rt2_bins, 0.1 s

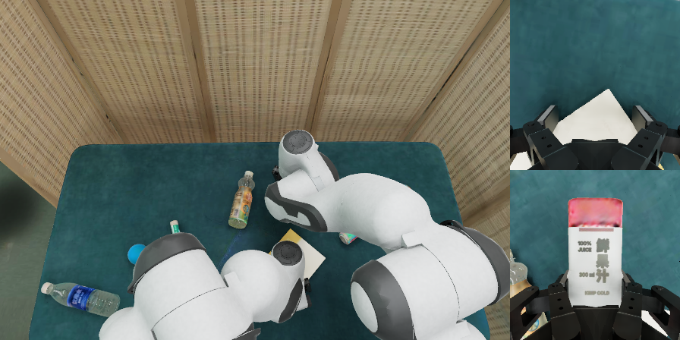R 510 -61 134, 10 -6 -99, -43 -90 1, 50. L 194 -51 9, -18 -6 -98, -28 96 -1, 85. Camera 38 29 1158, 46 3 -89, 5 -100 -1

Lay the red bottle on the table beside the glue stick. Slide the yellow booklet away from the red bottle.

0 128 128 128 128 128 128 225 128 128 128 128 128 128 0
